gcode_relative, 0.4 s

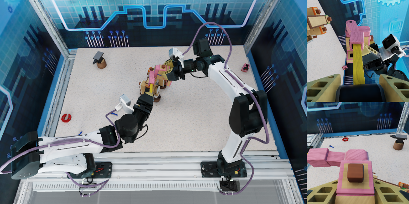R 371 -38 262, 2 95 -30, 100 -4 -7, 31. L 232 26 268, 92 -40 -6, -2 -19 98, 46. Camera -165 -2 933, 49 1 -87, -1 -100 -2

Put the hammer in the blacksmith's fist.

T1 G91 G1 X-1.0 Y0.0 Z0.8 A0.2 B0.1 C0.3 S17.4
T2 G91 G1 X0.9 Y0.5 Z-1.0 A0.2 B0.1 C0.1 S32.2
